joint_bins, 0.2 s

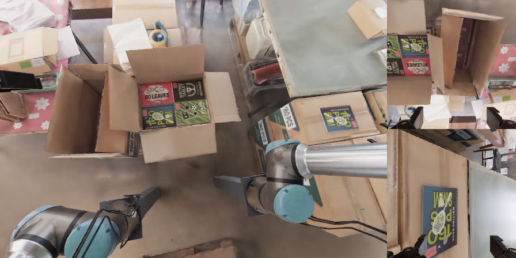R joints -14 -63 107 -117 -42 -21, 196 -887 193, 77 0 -64, 64 -1 77, 88. L joints 72 -125 113 -104 -81 -16, 382 362 521, 47 1 -88, 1 100 1, 87. Camera 155 36 850, 24 -11 -96, -15 -99 7

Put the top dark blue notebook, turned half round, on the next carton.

128 128 128 128 128 128 255 128 128 128 128 128 128 254
